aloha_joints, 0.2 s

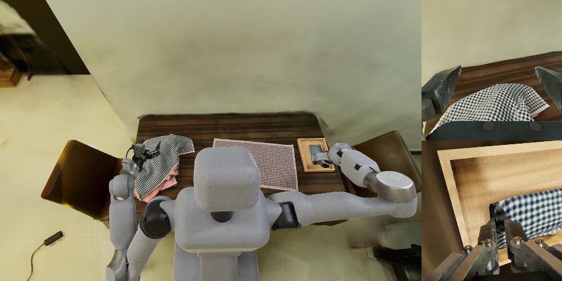R joints -63 -18 -8 94 11 0 -32, 373 -620 28, 29 -14 -95, 96 2 29, 12. L joints 96 -60 -70 -134 -39 32 24, 423 329 234, 93 -26 -26, -28 -96 -1, 88. Camera -162 43 1214, 51 -2 -86, -2 -100 1
[1.668, -1.051, -1.226, -2.347, -0.688, 0.566, 0.419, 1.00, -1.095, -0.320, -0.146, 1.644, 0.187, 0.005, -0.554, 0.14]

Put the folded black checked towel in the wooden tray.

[1.668, -1.051, -1.226, -2.347, -0.688, 0.566, 0.419, 1.00, -1.102, -0.304, -0.141, 1.650, 0.178, -0.012, -0.546, 0.00]
